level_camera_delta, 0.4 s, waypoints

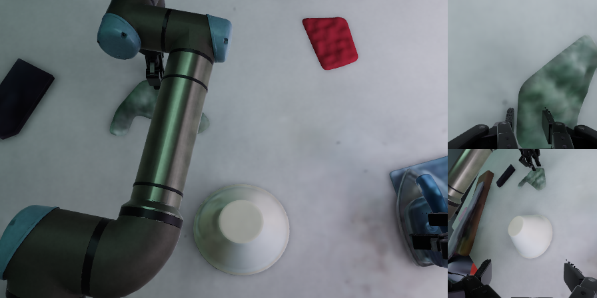R 318 800 84, -79 61 9, 58 68 45, 87. L -150 1049 455, 1 96 -28, 3 -28 -96, 37. Camera 1074, 0 96 26, 100 0 0

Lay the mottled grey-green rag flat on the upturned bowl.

R500500500500500500501 L499504499500501499499
